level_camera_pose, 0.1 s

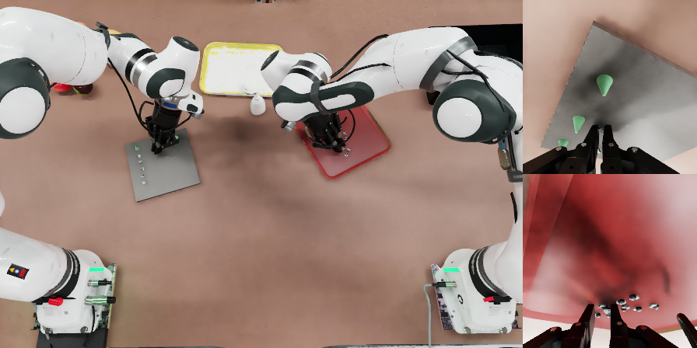R 224 1027 474, 61 71 -36, 49 2 87, 20. L -335 1020 465, -39 82 -42, 72 -1 -69, 9. Camera 1045, -1 94 35, 100 1 0
R556757368561571464549502587020 L416755366461582458572499431009

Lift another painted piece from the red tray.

R555757369561571464549502587020 L417754366460582458572500431000
